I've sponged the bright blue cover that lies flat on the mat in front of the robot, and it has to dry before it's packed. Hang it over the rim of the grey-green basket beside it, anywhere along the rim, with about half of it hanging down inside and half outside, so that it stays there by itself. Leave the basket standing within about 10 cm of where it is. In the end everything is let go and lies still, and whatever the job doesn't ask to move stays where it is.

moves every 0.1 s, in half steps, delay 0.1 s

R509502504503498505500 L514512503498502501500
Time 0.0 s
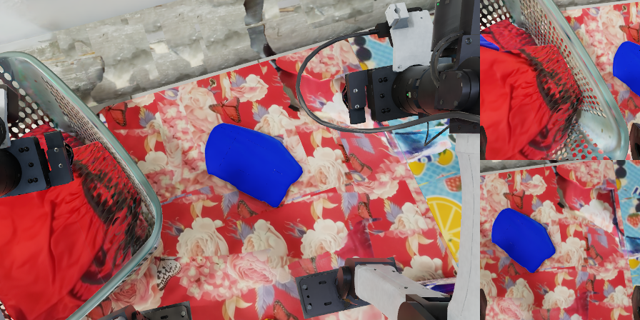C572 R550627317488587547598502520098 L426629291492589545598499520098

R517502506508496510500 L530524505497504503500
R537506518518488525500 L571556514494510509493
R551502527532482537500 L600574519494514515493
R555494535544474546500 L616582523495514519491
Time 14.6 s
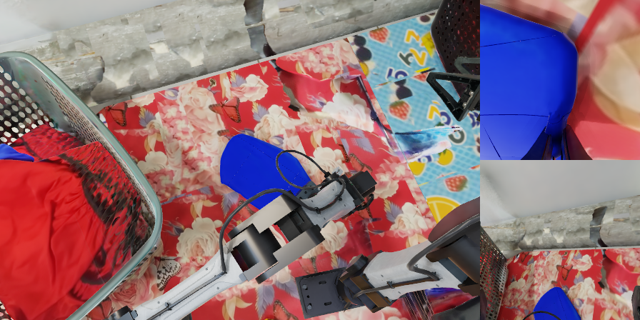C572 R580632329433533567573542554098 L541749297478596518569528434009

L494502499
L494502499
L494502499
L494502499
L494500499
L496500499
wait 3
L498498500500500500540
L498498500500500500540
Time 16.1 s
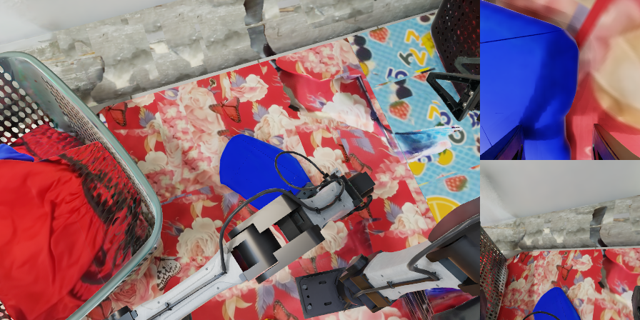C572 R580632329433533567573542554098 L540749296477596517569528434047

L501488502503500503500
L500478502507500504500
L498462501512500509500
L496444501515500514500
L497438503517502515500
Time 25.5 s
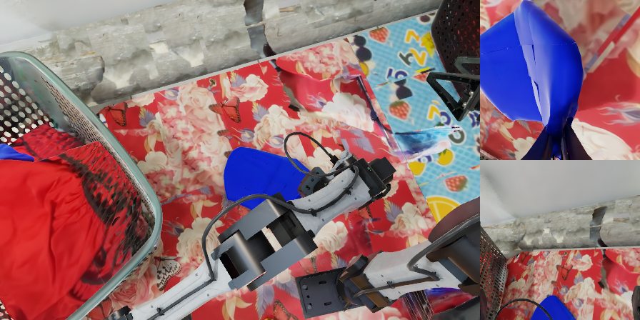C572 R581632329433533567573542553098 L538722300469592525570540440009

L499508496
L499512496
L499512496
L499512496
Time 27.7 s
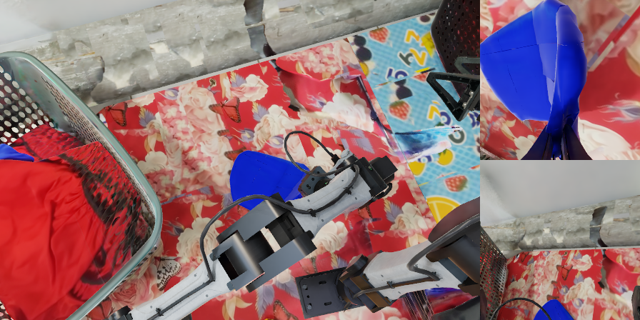C572 R581632329433533567573542553098 L537722300469592524570540440009

L425434551502482478492
L415398573504476468492
L428374589510476459492
L437380587513478458492
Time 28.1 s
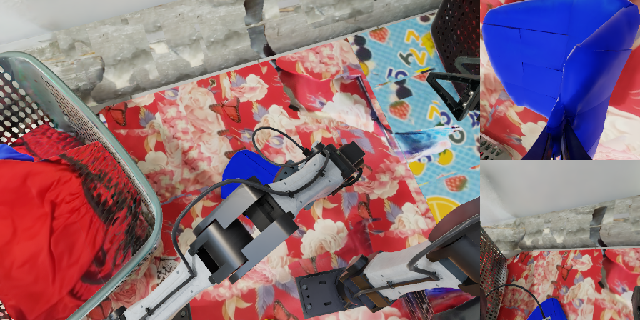C572 R581632329433533567573542553098 L522719304469594516577535447009

L432398574510482461492
L432420565507476465492
L430430563506468467492
L435440562508458469492
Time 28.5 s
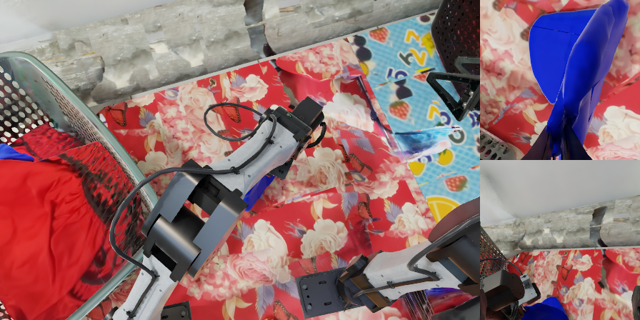C572 R581632329433533567573542553098 L508708314481597512589523461009

L437444560509452471492
L437450554511444474492
L437448554511440474492
L436448550512436476492
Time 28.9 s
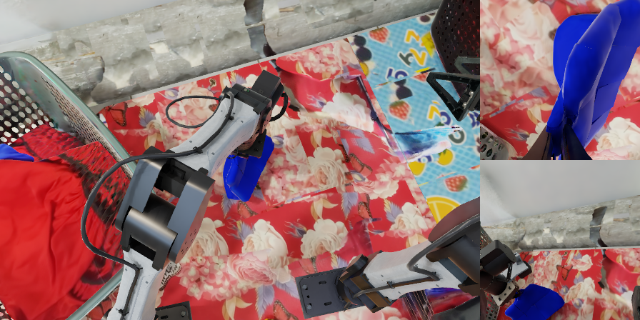C572 R581632329433533567573542553098 L495706322487599507598514483009

L439446544514434479492
L445444538517434484492
L448442532517434488492
L450442527517432490492
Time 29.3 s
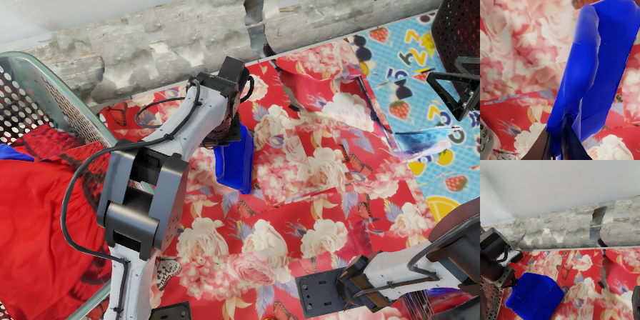C572 R581632329433533567573542553098 L483706326490599504598510515009

L445444521517430490492
L442446516517432492492
L442450510514436493492
L453452507514444493492
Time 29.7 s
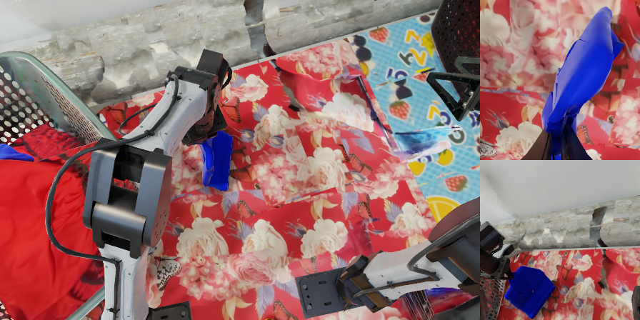C572 R581632329433533567573542553098 L475705328490599504589507545009

L459456506512452495492
L472456505512464495492
L480456507511472497492
L486456505511482497492
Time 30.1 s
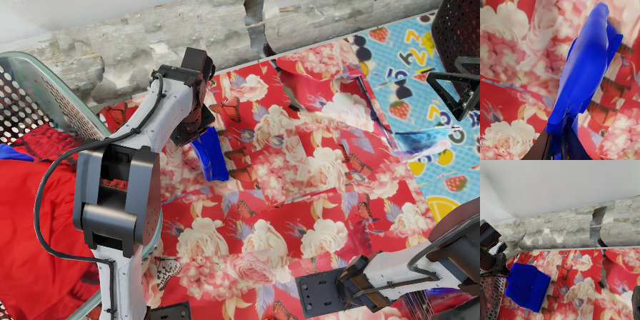C572 R581632329433533567573542553098 L470705329490599503578506562009

L491456504511488497492
L493456504511492497492
L492456506511492497492
L492456506511492497492
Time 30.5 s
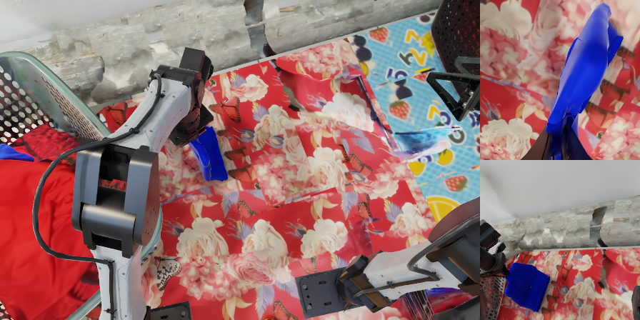C572 R581632329433533567573542553098 L469705329490599503576506565009

L492456506511494497492
L494460507511494499492
L497472505507496498492
L500490502
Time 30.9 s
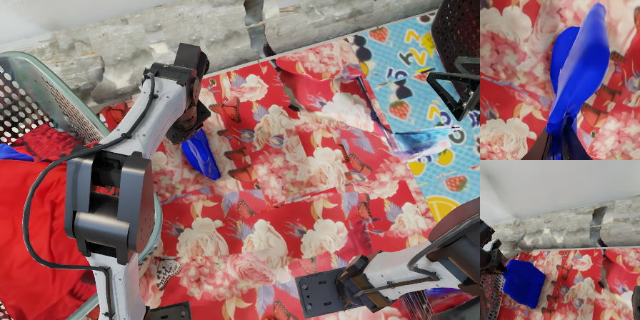C572 R581632329433533567573542553098 L468700329491599507574502568009

hold
L500504498
L500504498
L500504498
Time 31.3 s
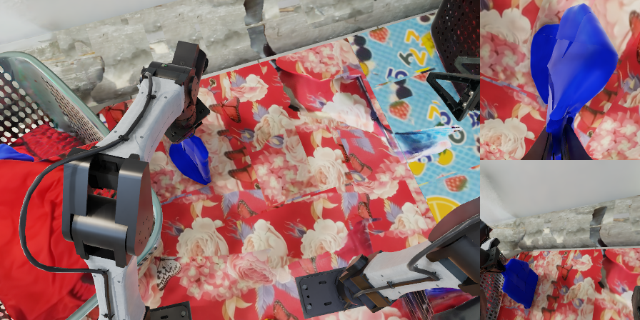C572 R581632329433533567573542553098 L468699330491599508573501568009

L500504498
L500504498
L500504498
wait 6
L490490491
L482476483500502502492
L453434457
L430392435500506502492
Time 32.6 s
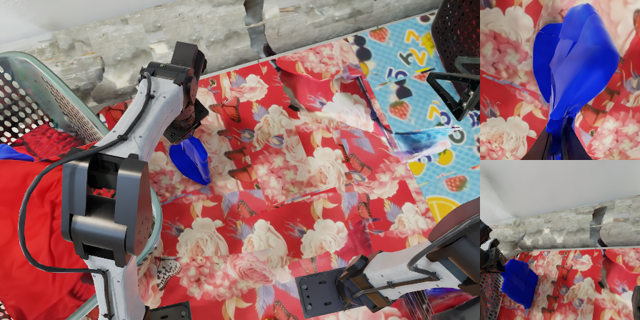C572 R581632329433533567573542553098 L467699328491599506573502569009

L414356423504506499492
L411346420507506496492
L413360410505508495492
L417376403499510496492
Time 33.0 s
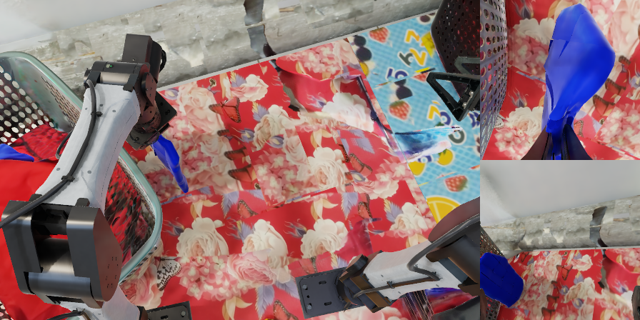C572 R581632329433533567573542553098 L453677319493599511570498571009

L425406405501510490492
L432428411503508486492
L438448418511508482492
L440464421511508480492
